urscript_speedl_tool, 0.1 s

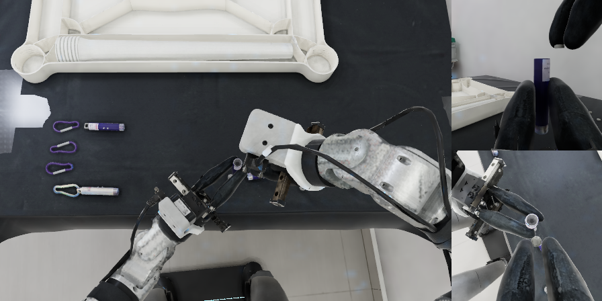R 59 543 130, -54 82 18, 31 0 95, 7. L 28 586 132, 70 -35 62, 66 -1 -75, 12. Camera 719, 3 96 26, 100 -3 0

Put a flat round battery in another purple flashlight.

speedl(in_tool([0.016, -0.004, 0.005, 0.00, 0.00, 0.00]), a=5) # right
rq_move(242) # right
speedl(in_tool([0.000, 0.000, 0.000, 0.00, 0.00, 0.00]), a=5) # left
rq_move(255) # left
